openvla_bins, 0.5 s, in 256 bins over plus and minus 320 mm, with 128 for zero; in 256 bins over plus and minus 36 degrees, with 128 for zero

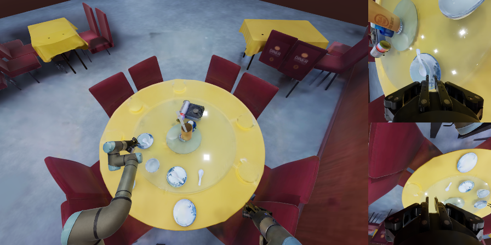R 328 419 704, 2 10 99, -100 -4 2, 19. L -406 188 1215, 29 8 95, -46 89 7, 17. Camera 1224, 0 -55 -83

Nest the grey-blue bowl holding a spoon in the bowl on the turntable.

128 128 128 128 128 128 57 131 129 132 128 129 130 81
